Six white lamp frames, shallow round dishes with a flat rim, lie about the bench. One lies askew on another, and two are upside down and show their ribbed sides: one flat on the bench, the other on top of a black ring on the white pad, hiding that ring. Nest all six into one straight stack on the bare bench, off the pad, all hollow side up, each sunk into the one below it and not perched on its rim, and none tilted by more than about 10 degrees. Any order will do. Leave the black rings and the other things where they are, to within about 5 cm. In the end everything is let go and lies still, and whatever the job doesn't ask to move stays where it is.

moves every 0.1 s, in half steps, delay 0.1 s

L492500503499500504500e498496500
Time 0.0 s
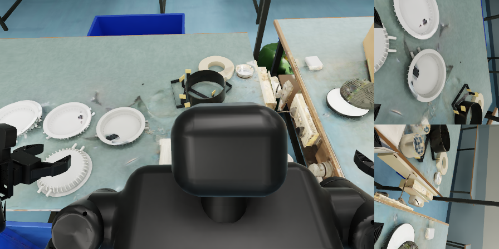C551 R618654360462528588591496540094e589668246 L403658358532558575592499462094e410649241

L470502510500498514500e490486499
L441504520502498527500e480470497
L420506527503498539500e472456496
L409506534501500549500e464444501
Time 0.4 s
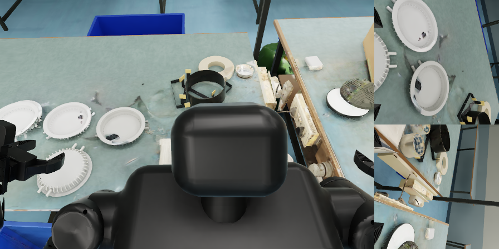C551 R618654360462528588591496540094e589668246 L394657361522560577592514463094e407645241

L407506542498508556500e457436506
L415510547498514562500e454430514
L432516551497522566500e455430518
L457528551493532564500e456432524
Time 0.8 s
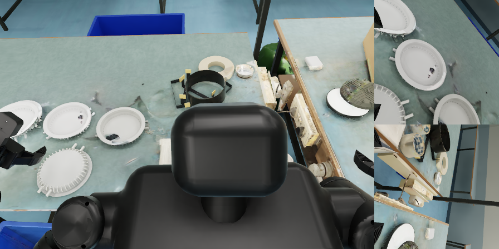C551 R618654360462528588591496540094e589668246 L376657371500563578575552458094e399633243

L481542548490538559500e459436533
L501556540489542553500e463442535
L520570531488546547500e469450538
L530576518485544538500e473460537
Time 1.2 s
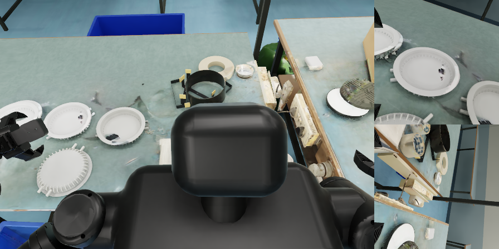C551 R618654360462528588591496540094e589668246 L373664381494564576532574440094e391621249

L534574505484538528500e477470533
L529560498489530519500e485478524
L517542494492518511500e492488515
L505522497495506503500e497496508
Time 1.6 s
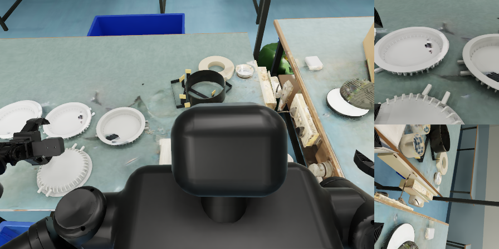C551 R618654360462528588591496540094e589668246 L379676383500569572502572431094e387615255

L500506500
hold
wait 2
L501506504500500500488
L501510508500500500488
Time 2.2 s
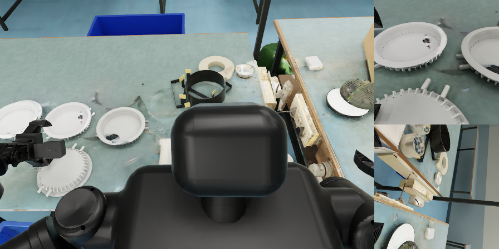C551 R618654360462528588591496540094e589668246 L380677383500570571500571430094e386615256

L501512510498500500479
L497510510500500500484
L499510510500500500478
L499512510500500500485
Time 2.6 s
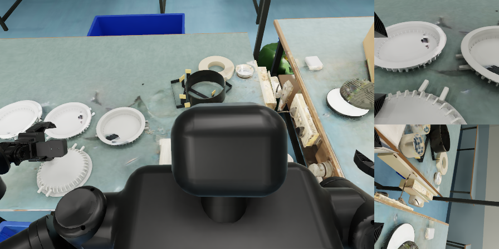C551 R618654360462528588591496540094e589668246 L380679385501570571500571430073e385615258

L500510512500500502479
L498510512500498502485
L500514516500500500470
L501518520500500500476
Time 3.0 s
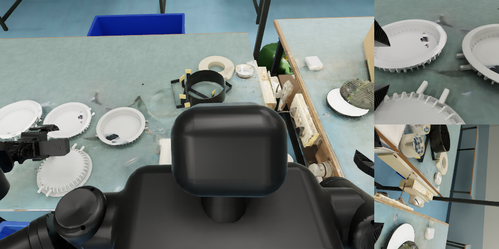C551 R618654360462528588591496540094e589668246 L380681387500571571500571429050e384615261

L500516518500500500483
L500516518500500500491
L497518520
L499520520
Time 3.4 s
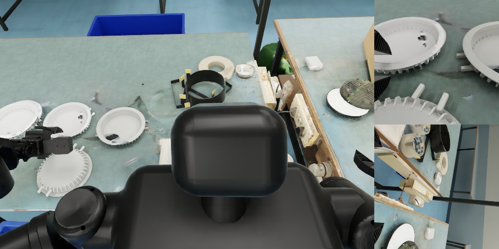C551 R618654360462528588591496540094e589668246 L380685391500571571500571429029e382616265

L499520520
L498512512500500500472
L497504504500500500472
L498500500500500500481
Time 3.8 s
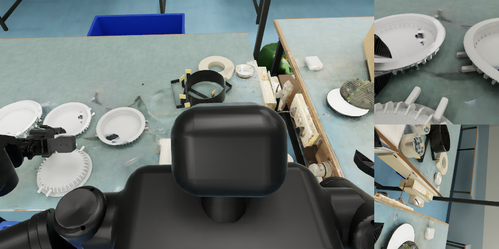C551 R618654360462528588591496540094e589668246 L380688394500571571500571429016e381616269

L500498502500500500487
L500498502500500500487
L500498502500500500487
L500464500
L500428500
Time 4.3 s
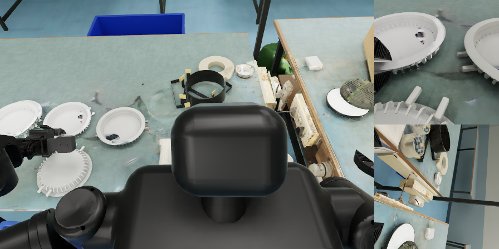C551 R618654360462528588591496540094e589668246 L380687394500571570500570429013e381616269

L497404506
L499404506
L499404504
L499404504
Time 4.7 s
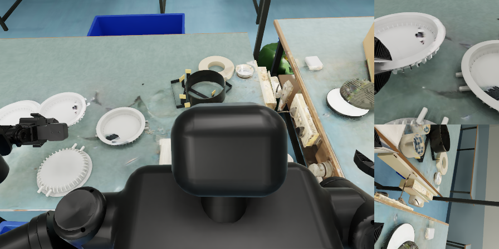C551 R618654360462528588591496540094e589668246 L380674394500572569500569428013e382616266

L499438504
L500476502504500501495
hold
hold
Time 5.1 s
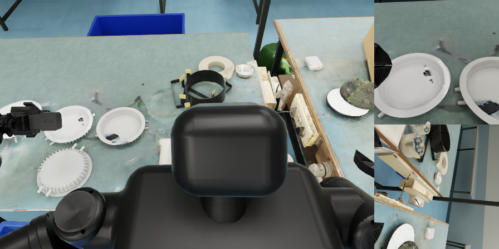C551 R618654360462528588591496540094e589668246 L380661394500571571500571429000e382615265

L500500500
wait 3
L498502500e500500500
L494508499500506502500e500500500
L486518498502510502500e500502502
L478528495502512502500e500504502
L477536489502516502500e499504504
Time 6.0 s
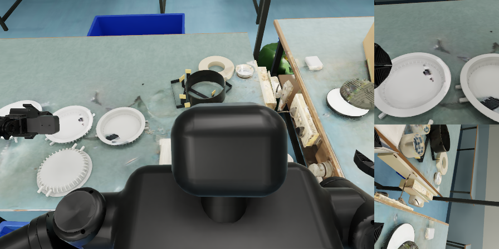C551 R618654360462528588591496540094e589668246 L379663394503570572496572430000e382616265

L478540483502520502500e499504504
L479546473498520502500e499504504
L483548465496518501500e499504504
L487546462496518499500e500504502
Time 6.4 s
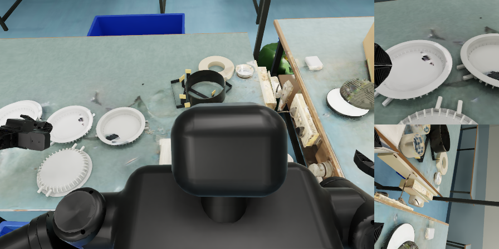C551 R618654360462528588591496540094e589668246 L376671390513569571484572432000e382617265

L491542460496516497500e500502502
L492532467496510497500e500502502
L495520479498506498500e500500500
L495510491e500500502
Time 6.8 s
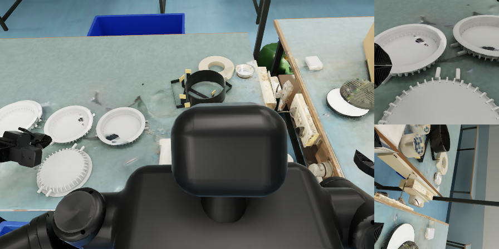C551 R618654360462528588591496540094e589668246 L375678383522570568479571433000e382617265

L496506497
L500504500
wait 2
L502506502498500502514
L501510506498500502508
